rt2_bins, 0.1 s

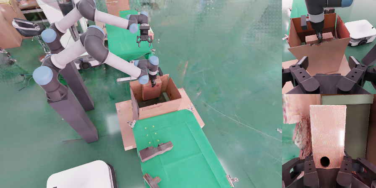R 785 -271 178, 0 0 -100, -3 -100 0, 43. L 796 1 403, -20 -74 -65, -97 26 0, 85. Camera 430 -1066 1187, 18 57 -80, 96 -30 0

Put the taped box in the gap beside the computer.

0 128 128 123 128 128 128 244 128 128 128 128 128 128 0
